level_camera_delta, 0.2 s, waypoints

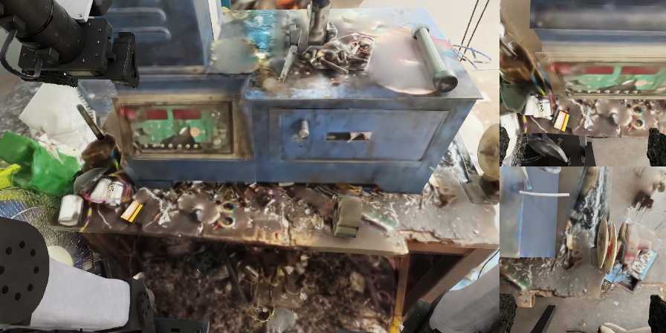R 392 256 349, 4 88 47, 100 -1 -6, 88. L -227 257 396, 3 88 48, 100 1 -8, 94. Camera 564, -4 76 65, 100 5 0

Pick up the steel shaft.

R475496527502503501499
